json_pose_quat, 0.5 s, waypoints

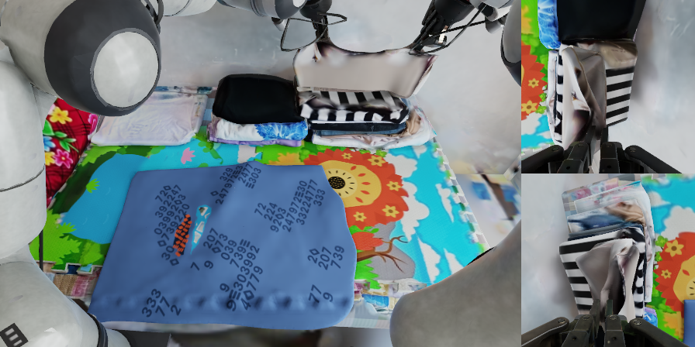R 690 -375 378, 41 16 -90, -91 8 -40, 9. L 702 -137 390, 51 -32 -80, 86 18 48, 10. Camera -141 -28 772, 68 4 -74, 6 -100 1
{"right": {"position": [0.690, -0.375, 0.378], "rotation": [0.210, -0.673, 0.704, -0.086], "gripper": 0.009}, "left": {"position": [0.702, -0.137, 0.390], "rotation": [0.312, 0.638, 0.701, 0.059], "gripper": 0.010}}

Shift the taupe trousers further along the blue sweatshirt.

{"right": {"position": [0.653, -0.348, 0.448], "rotation": [0.213, -0.676, 0.699, -0.092], "gripper": 0.000}, "left": {"position": [0.678, -0.110, 0.444], "rotation": [0.318, 0.630, 0.704, 0.082], "gripper": 0.000}}
